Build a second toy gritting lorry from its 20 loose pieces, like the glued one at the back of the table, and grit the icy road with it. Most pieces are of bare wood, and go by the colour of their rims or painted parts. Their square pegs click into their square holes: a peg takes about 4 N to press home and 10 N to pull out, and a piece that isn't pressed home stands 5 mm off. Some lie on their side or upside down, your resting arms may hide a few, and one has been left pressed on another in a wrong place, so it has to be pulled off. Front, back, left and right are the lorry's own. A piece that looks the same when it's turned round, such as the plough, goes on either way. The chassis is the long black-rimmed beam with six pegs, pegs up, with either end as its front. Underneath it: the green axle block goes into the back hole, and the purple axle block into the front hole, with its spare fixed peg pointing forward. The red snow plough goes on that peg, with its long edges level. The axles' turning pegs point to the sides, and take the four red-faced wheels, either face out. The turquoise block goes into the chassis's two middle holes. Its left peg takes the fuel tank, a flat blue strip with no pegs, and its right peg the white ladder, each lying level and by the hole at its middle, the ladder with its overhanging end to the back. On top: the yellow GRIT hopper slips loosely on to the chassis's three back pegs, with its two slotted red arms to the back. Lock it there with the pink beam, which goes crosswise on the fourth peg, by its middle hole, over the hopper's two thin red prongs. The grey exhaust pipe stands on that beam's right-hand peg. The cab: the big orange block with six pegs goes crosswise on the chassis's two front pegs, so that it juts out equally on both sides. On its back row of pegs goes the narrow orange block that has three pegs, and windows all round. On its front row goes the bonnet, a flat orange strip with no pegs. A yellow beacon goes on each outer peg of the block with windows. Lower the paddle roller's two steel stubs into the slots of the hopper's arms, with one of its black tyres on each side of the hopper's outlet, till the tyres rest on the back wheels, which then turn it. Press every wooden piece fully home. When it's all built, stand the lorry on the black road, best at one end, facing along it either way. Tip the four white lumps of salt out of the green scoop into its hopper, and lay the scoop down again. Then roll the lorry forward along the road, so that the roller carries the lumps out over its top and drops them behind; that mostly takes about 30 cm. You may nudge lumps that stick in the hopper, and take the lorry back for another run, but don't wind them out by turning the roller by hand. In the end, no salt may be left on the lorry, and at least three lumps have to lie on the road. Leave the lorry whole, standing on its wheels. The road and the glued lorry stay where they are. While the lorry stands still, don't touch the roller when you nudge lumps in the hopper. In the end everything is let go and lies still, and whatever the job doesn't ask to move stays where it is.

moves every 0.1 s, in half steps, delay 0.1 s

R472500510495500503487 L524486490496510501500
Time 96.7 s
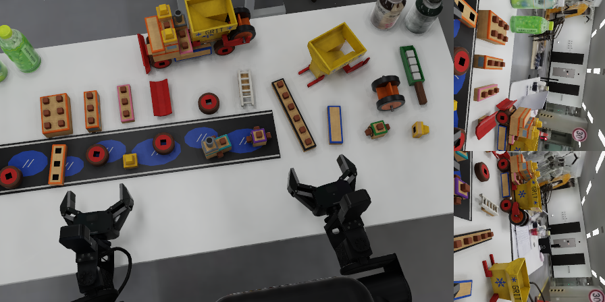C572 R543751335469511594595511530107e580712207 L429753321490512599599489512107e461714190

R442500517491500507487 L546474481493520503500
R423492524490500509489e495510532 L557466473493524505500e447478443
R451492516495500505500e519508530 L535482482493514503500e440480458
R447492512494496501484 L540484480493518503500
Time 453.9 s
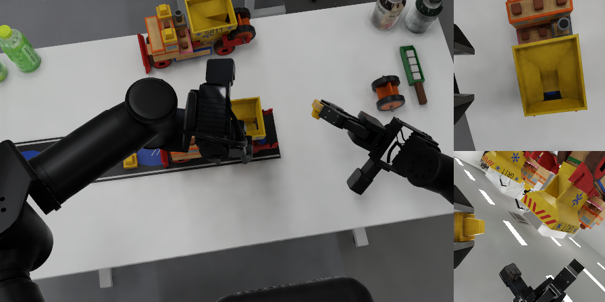C572 R546728353414470541499421439031e618685272 L501729324516599499599484497045e428660277

R511482510483516530490
R511482510481516529490
R509482510481518529490
R511482510483518530490e503520472
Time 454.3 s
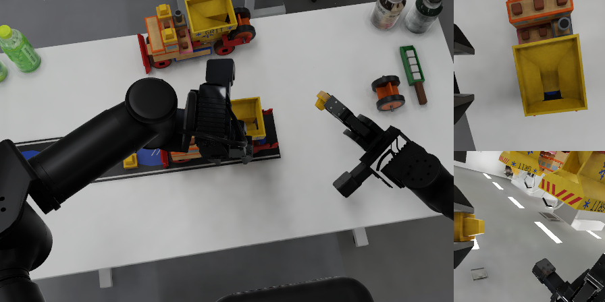C572 R548725355426460554509415449031e618688268 L501729324516599498599484497045e428660277

R512482512483518530490 Le499488504
R512482512481518531490 Le499488504
R511482510483518530490
R510482512483518530490
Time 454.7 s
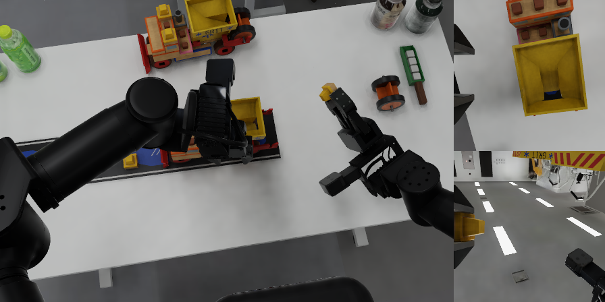C572 R551721358446453570523412459031e618691263 L501729324516599498599484497045e428659278

R509486510481516529490
R509490506481516529490
R510502502477516527490
R507512497475514526490
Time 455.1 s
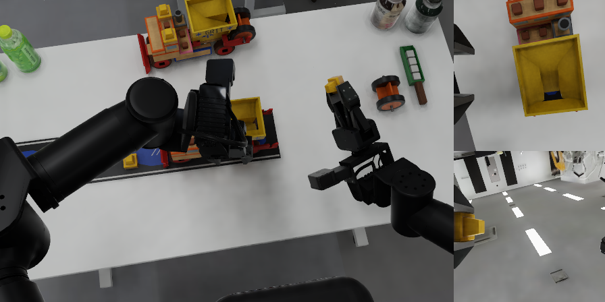C572 R553719360465456583537413469031e618694259 L501729324516599498599484497045e428659278

R507518493475514526490
R507522493475512526490
R507522493475512526490
R509522493475514526490
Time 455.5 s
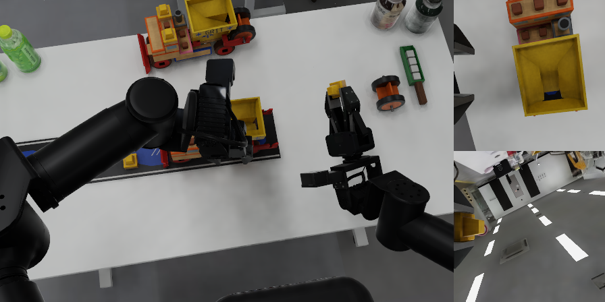C572 R554723359479466592550416480031e618696256 L501729324516599498599484497045e428659278

R508522491475514526490
R508522491475512526490
R506524491473512526490
R504524490473512526490e490516472
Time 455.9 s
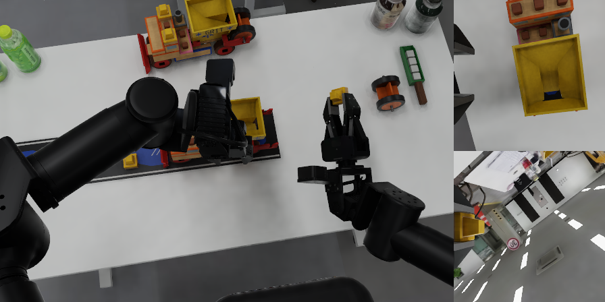C572 R556729358494481598564424489031e617698251 L501729324516599498599484497045e428659278

R497526483475512526490e487520469
R492530476475512526490
R483532471473510526490
R479532468475510526490
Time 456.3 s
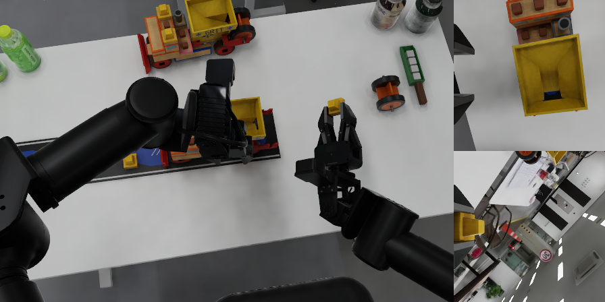C572 R554736353505503600578438498031e614702245 L501729324516599498599484497045e428659278

R475534466475510528490
R476536464473510528490
R466530460477510527490
R456526456482510523490
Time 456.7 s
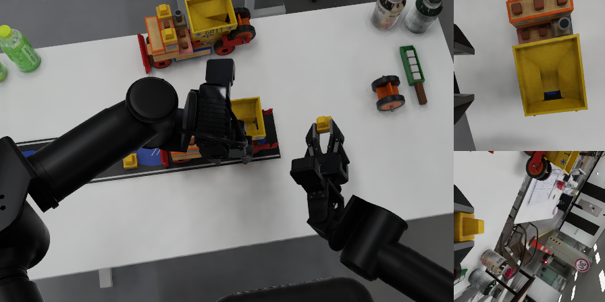C572 R548743345509522597589455502031e609706241 L501729324516599498599484497045e428659278

R461522465487508518490
R457514467491506517490
R449512463493506517490
R440512456491506517490
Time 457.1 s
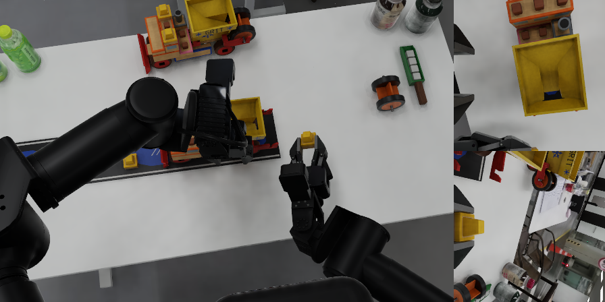C572 R540746339510530595594466501031e603709237 L501729324516599498599484497045e428659278

R460510469494502511490
R458500473501500508490e469512477
R446494471505502509490e459514477
R433496463502502511490
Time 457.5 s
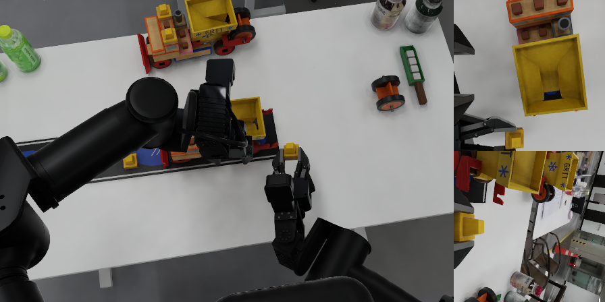C572 R529746332509532594597475499031e596712232 L501729324516599498599484497045e428659278

R456498474503500507490
R455490476505498505490
R447484475510500504490
R436480471511498506490
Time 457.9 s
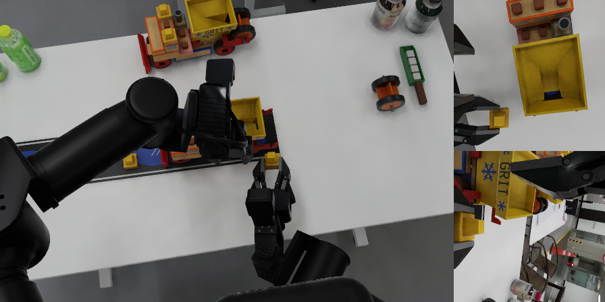C572 R520744327509529595598478498031e590714230 L501729324516599498599484497045e428659278

R453488480508498503490
R464490486506500503490e485502516
R465488488508500503490e487502520
R463486488508498503490
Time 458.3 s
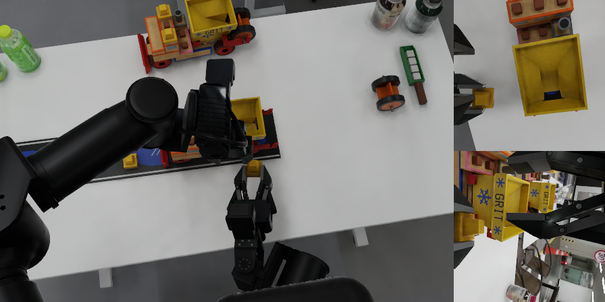C572 R511742323508524597598482497031e585715230 L501729324516599498599484497045e428659278

R471490489506498501490
R479492492
R485494495504500501490
R485494495
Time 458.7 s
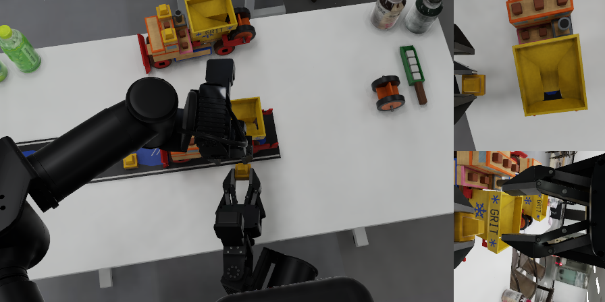C572 R506740321506521598599483497031e581715232 L501729324516599498599484497045e428659278

R485494495504500501490
R487492496e496500513
R487496496e498500514
R490496498504498501490
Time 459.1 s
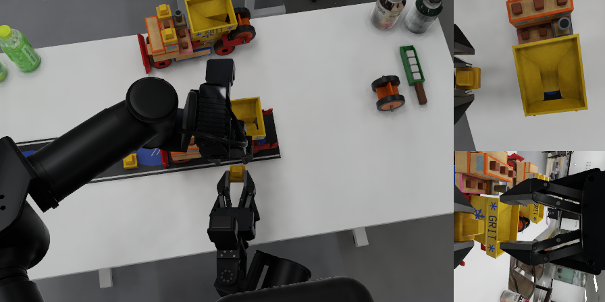C572 R503739319506519598599484497031e580716232 L501729324516599498599484497045e428659278

hold
hold
hold
hold
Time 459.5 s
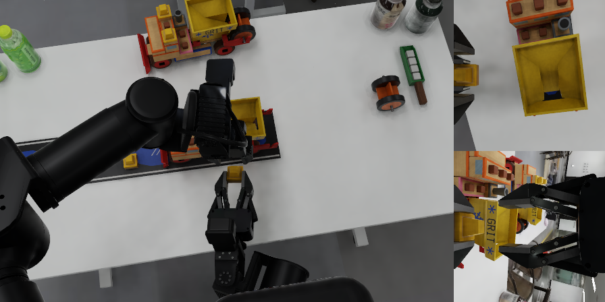C572 R502738319506518598599484497031e580716233 L501729324516599498599484497045e429659278

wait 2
L504520501
L506534501498502500500
L507540497
L504534499
L503520496
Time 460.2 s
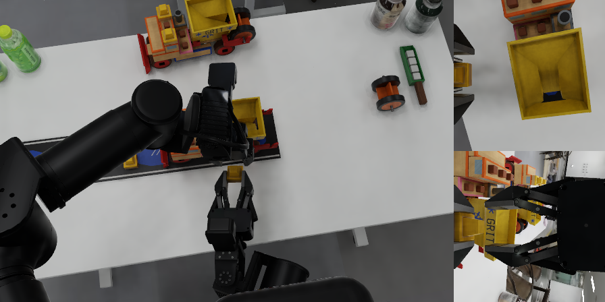C572 R502738319506518598599484497031e580716233 L502735325516599498599484496046e430661278

L503516496
L504516499
L504518499
L502518498
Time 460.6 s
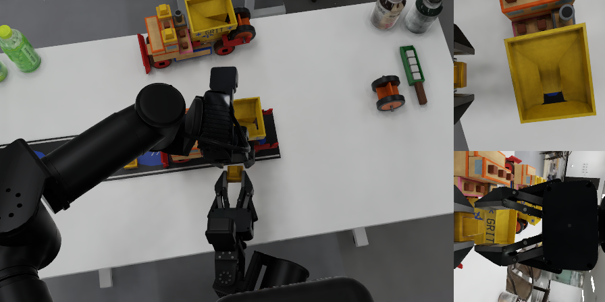C572 R502738319506518598599484497031e580716233 L502737324516599498599484496046e431662278

L502518498
L502514498
L502510498
L502510498
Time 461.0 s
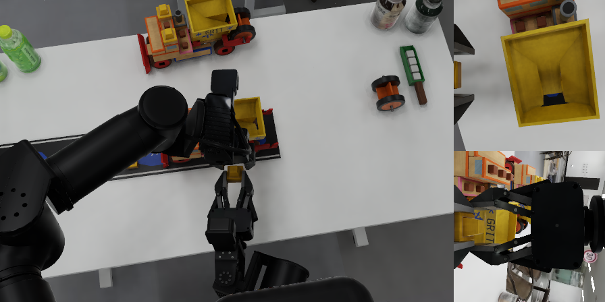C572 R502738319506518598599484497031e580716233 L503740325516599498599484497046e432663278

L502508498498500500460
L500504498498500500460
L500502498498500500466
L500502498500500500470
